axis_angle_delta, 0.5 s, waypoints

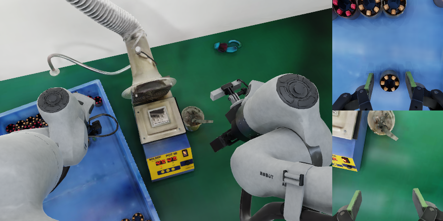R 459 -223 173, 23 5 -97, 25 -97 1, 90. L 643 190 19, 17 2 -99, 15 -99 0, 61. Camera 184 39 893, 49 -14 -86, -28 -96 0

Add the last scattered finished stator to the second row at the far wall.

right gripper: 9.0
left position: -0.4 0.1 0.4; rotation: 0.51 -0.21 -0.83 0.2; gripper: 5.7
